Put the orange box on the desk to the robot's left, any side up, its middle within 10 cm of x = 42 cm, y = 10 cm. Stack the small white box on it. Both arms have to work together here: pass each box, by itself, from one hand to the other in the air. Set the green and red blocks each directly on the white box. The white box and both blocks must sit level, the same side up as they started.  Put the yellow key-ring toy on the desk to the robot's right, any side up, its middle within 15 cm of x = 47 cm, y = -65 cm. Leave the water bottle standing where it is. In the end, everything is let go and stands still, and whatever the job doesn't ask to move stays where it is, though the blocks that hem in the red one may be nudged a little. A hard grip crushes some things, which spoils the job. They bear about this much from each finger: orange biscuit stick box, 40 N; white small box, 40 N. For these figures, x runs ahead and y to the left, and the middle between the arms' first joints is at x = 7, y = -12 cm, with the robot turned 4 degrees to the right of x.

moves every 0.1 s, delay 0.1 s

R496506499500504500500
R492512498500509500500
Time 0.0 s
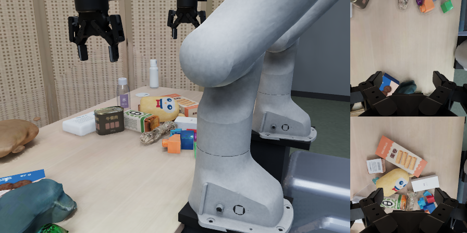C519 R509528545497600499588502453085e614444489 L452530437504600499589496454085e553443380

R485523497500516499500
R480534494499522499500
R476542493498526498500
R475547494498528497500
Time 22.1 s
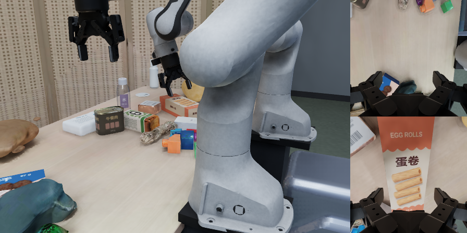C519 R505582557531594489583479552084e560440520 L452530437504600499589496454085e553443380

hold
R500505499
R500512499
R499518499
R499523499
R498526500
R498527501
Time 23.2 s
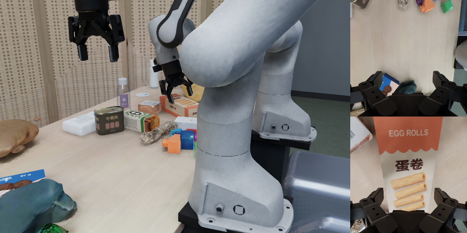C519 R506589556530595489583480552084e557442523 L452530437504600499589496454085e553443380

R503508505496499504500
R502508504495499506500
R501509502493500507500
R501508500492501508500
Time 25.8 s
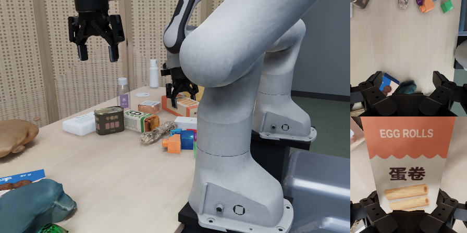C519 R509597558514597479584499554084e556443527 L452530437504600499589496454085e553443380

R494502501
R494501501
R495501501
R495502501
R495502501
R495502501
R495502501
R495502501
R496502501
R497502501
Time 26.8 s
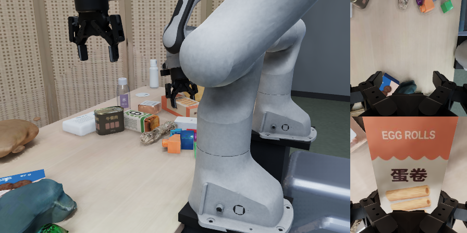C519 R508597558514597479584500554084e556443527 L452530437504600499589496454085e553443380

hold
hold
hold
hold
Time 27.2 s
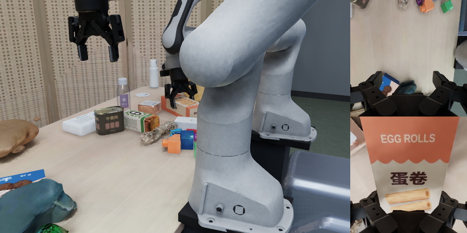C519 R507597558514597478584500554084e555444528 L452530437504600499589496454085e553443380

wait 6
R501499500500500500491
R501499499500500500491
R501499499500500500492
hold
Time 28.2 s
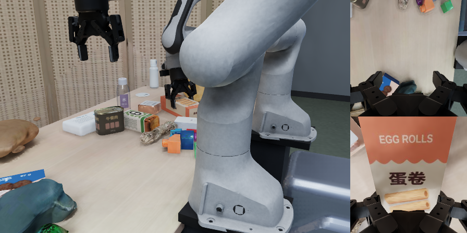C519 R507597558513597478584500554076e555443528 L452530437504600499589496454085e553443380

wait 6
R502487500 L501500504502504500500
R502475500 L502500508504508500500
R501460499 L503499515507513500500
R500446499 L504499521510516500500
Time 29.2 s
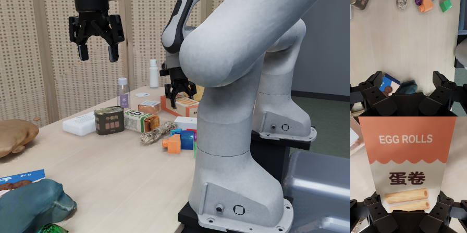C519 R507596558514596478584500554076e556443527 L452530437504600500587496450085e553443380

R499446500500500501500 L504499521510515499500
R497444496499499503500 L504499521510515499500
R497445492498499504500 L504500521510515499500
R496445488497498504500 L504500522511515499500
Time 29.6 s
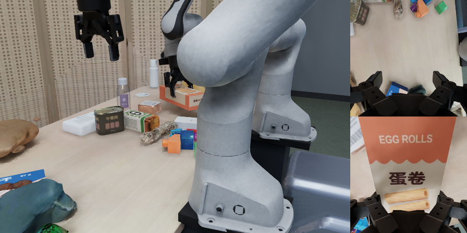C519 R506581557513596476584503555076e565439519 L454529442506600506577500436085e551443377

R497457490498498503500 L503500518509511500500
R496456489497497504500 L503501517509511500500
R495455487496497505500 L503501518509512499500
R494451485495496505500 L504501520510514499500
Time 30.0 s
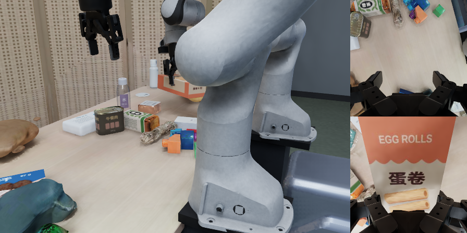C519 R505571554510596473582507556076e572436513 L454529446507599511570503428085e550443375

R494457488497497505500 L504502518509512499500
R491455485497497506500 L503502519509512499500
R489455481495496506500 L503503520509513499500
R487452477494495507500 L503503521510514499500
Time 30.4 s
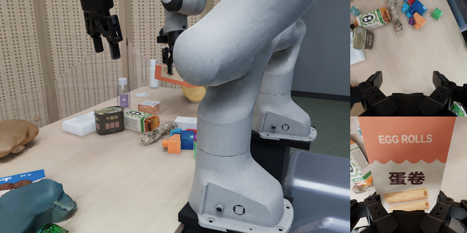C519 R503560550506595469580514558076e579436508 L456528449509598517560508420085e548443373

R490460482495496506500 L502504518508511499500
R486463479494495507500 L501504518508512499500
R482466475492495508500 L501504520509513499500
R478466470490493509500 L501504522510514498500
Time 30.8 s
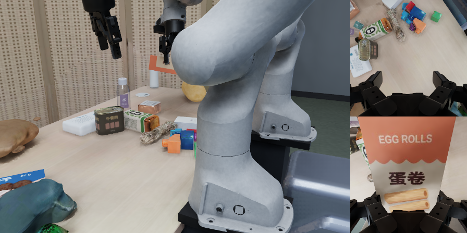C519 R499550544501593463576523561076e583435504 L457528453512597522549514414085e546443371

R482473476492495507500 L500504519508511498500
R480478474492494508500 L499504519508512498500
R477482472491494509500 L499502521508513499500
R473484467489492510500 L499501524509515499500
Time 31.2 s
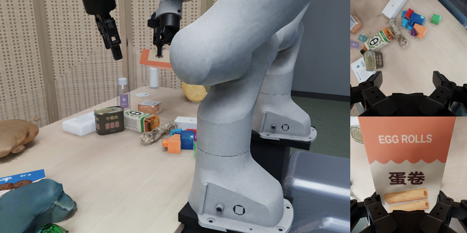C519 R492544535496589455570535563076e584435504 L458528457516595527538520410085e543443369

R469486465488492511500 L499500525509515499500
R467490465488491510500 L498500526510516498500
R465493466487491510500 L497499526510516498500
R474496477491493506500 L495500521507511499500
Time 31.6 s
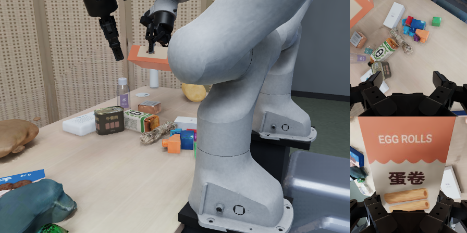C519 R482541523488582443558552563076e583435505 L461528462522592533522528407085e539442369

R473498478490493506500 L494500520507511499500
R471497476490493507500 L495499522507512499500
R466495470488492509500 L496499524509515499500
R474496477491494506500 L495499520507511499500
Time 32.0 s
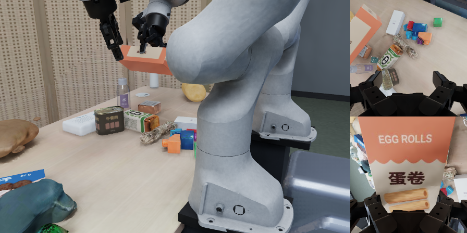C519 R476541516486576436550561561076e578436507 L461528466525590536512533407085e535441369

R473496476491493507500 L496500520507512498500
R471495473490493508500 L496500522507513498500
R468494470489492509500 L497499523508515498500
R469495470489492508500 L498499526509518498500
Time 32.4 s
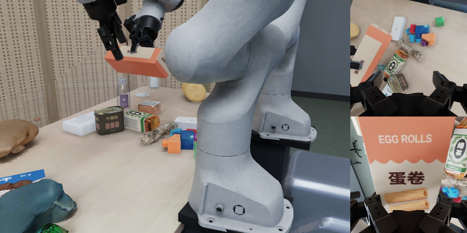C519 R467540507482567427539572557076e571436510 L462528470531587539499541409085e530440371

R471497472490492507500 L499498528510520498500
R478497481493494504500 L498499524508516498500
R486497490496496502500 L498499524508517498500
R492496496498497500500 L498499524508517498500
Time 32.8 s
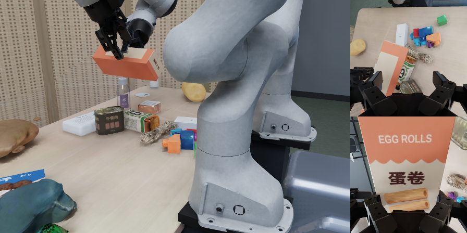C519 R461541501483560422532578554076e566437512 L463527475537584540485548414085e525439373

R495494498 L497499522508515498500
R497493498 L496499521507514498500
R498494498 L496500520506512498500
R498495498 L497500518506511498500
